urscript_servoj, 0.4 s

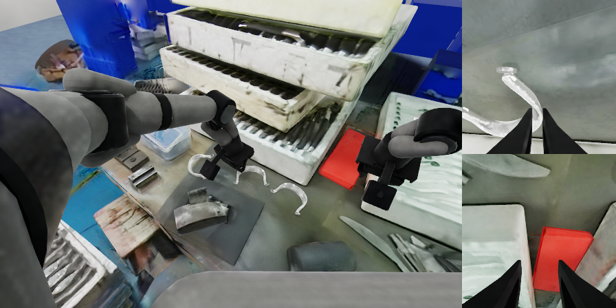R joints -50 92 -60 -137 -41 -14 -62, 392 -256 135, 23 -13 -97, 51 86 1, 34. L joints -62 16 -75 -65 -114 -53 13, 515 32 19, 5 -27 -96, 73 67 -15, 9. Torso joints 550. Base. Camera 66 59 541, 70 0 -72, 1 -100 0
servoj([-0.8715, 1.6043, -1.0534, -2.3886, -0.7205, -0.2452, -1.0810]) # right
rq_move(160) # right
servoj([-1.0779, 0.2879, -1.3139, -1.1371, -1.9914, -0.9198, 0.2325]) # left
rq_move(229) # left
set_torso([0.550])
set_base([0.000, 0.000, 0.0000])

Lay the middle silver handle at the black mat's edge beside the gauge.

rq_move(156) # right
servoj([-1.1004, 0.3051, -1.3139, -1.1643, -1.9535, -0.9315, 0.2147]) # left
rq_move(255) # left
set_base([0.000, 0.000, 0.0001])
